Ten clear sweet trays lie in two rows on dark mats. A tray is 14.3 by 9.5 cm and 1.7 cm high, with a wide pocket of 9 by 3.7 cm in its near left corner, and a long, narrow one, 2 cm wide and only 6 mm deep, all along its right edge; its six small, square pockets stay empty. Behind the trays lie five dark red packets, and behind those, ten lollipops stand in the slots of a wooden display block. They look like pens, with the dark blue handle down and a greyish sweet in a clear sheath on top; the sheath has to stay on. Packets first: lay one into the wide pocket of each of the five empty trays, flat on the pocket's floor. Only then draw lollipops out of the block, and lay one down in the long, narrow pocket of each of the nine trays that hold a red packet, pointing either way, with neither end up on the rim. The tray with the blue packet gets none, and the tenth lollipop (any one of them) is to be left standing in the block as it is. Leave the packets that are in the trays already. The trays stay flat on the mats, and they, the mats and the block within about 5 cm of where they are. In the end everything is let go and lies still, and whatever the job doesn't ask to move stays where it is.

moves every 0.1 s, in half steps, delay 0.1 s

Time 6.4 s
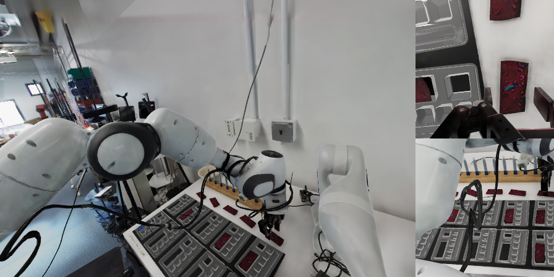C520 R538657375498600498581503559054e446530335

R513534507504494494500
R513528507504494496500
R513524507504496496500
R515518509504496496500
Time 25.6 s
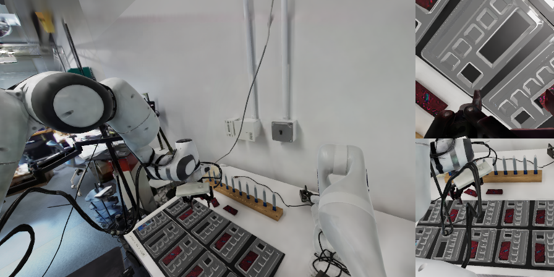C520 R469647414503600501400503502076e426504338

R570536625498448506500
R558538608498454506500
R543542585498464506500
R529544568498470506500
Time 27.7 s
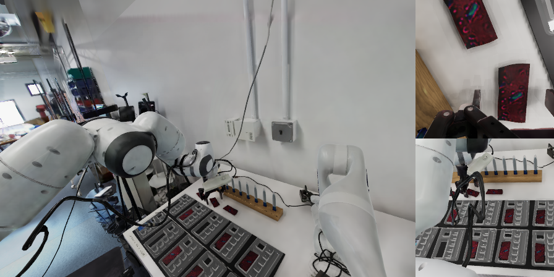C520 R482662437502600500406502466076e435532349

hold
R496500500
hold
hold
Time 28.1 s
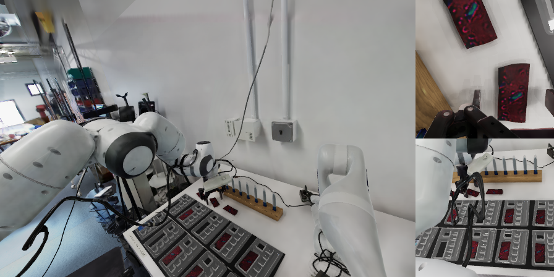C520 R482662437501600500406501466076e435533349

hold
hold
hold
R500498498500504500460
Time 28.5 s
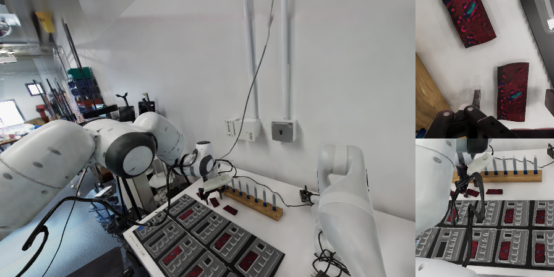C520 R482662437500600500406501466076e435533349

R498498498500508500460
R498498498500508500460
R500498496500508500460
R500500496498506500460
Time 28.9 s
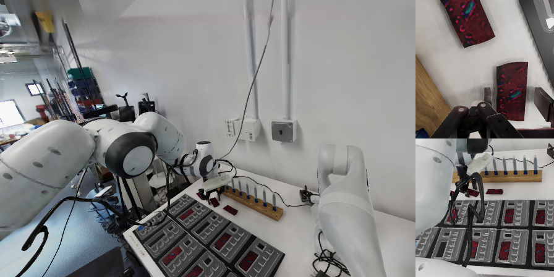C520 R482662437500600501406500467050e435533349

R502500496498506498460
R502500496498506498463
R502500498500504498470
R502486498500502498471
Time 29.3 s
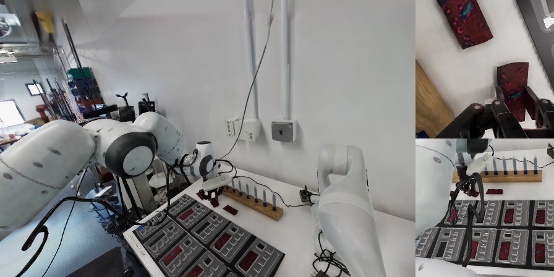C520 R482662437500600501405500469028e435532349

R502474498500500498472
R486454499500508498472
R470434498498518498490
R430428497498540500490
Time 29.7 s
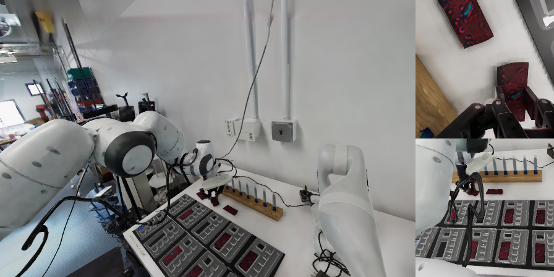C520 R482660438500600501404500472028e435531349

R391428494498558500490
R359440491496572500490
R346452486496580498490
R346466484498584496490
